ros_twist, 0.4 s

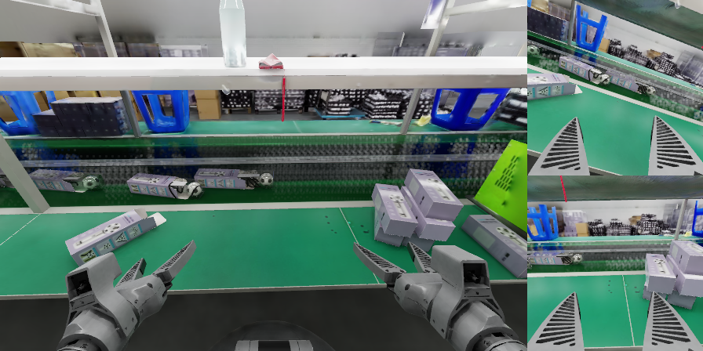R 218 -252 172, 94 2 -34, 2 -100 -1, 119. L 213 256 156, 93 -1 -37, 12 -94 33, 119. Base. Camera -118 31 577, 85 0 -52, -1 -100 0

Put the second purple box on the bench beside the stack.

right_twist: {linear: {x: 0.000, y: 0.000, z: 0.000}, angular: {x: 0.00, y: 0.00, z: 0.00}}
right_gripper: {position: 0.119}
left_twist: {linear: {x: 0.000, y: 0.000, z: 0.000}, angular: {x: 0.00, y: 0.00, z: 0.00}}
left_gripper: {position: 0.119}
cmd_vel: {linear: {x: 0.048, y: -0.003}, angular: {z: -0.009}}
